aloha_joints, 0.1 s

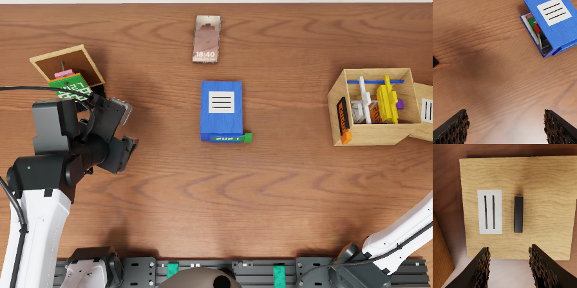R joints -43 129 110 -60 -12 -31, 375 -564 102, 27 0 -96, -19 -98 -5, 33. L joints 3 57 47 -46 20 23, 263 213 198, 54 -30 -79, -44 -89 4, 60. Camera 3 20 883, 34 0 -94, 0 -100 0
[0.047, 1.001, 0.829, -0.803, 0.355, 0.410, 0.64, -0.758, 2.244, 1.923, -1.052, -0.213, -0.546, 0.36]

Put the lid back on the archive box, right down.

[0.047, 1.001, 0.829, -0.803, 0.355, 0.410, 0.64, -0.769, 2.278, 1.905, -1.005, -0.168, -0.503, 0.36]
